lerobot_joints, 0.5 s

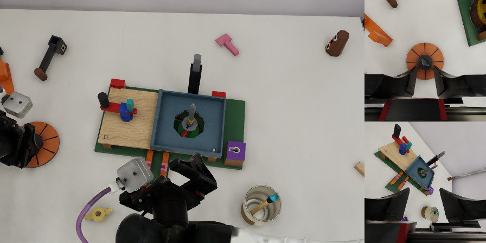R joints 79 91 62 -16 67 0, 222 0 187, 95 9 -29, 27 -72 64, 89. L joints 19 87 41 -9 30 34, 334 350 34, 63 -30 -71, -42 -91 1, 47. Camera -12 22 863, 44 -4 -90, -1 -100 4
{"right_j1.pos": 78.9, "right_j2.pos": 90.7, "right_j3.pos": 62.1, "right_j4.pos": -16.1, "right_j5.pos": 67.1, "right_j6.pos": 0.0, "right_grip.pos": 98, "left_j1.pos": 18.9, "left_j2.pos": 87.1, "left_j3.pos": 40.9, "left_j4.pos": -8.5, "left_j5.pos": 29.5, "left_j6.pos": 33.9, "left_grip.pos": 52}

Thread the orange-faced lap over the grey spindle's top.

{"right_j1.pos": 78.9, "right_j2.pos": 90.7, "right_j3.pos": 62.1, "right_j4.pos": -16.1, "right_j5.pos": 67.1, "right_j6.pos": 0.0, "right_grip.pos": 100, "left_j1.pos": 16.8, "left_j2.pos": 89.8, "left_j3.pos": 40.7, "left_j4.pos": -3.8, "left_j5.pos": 28.3, "left_j6.pos": 32.7, "left_grip.pos": 51}
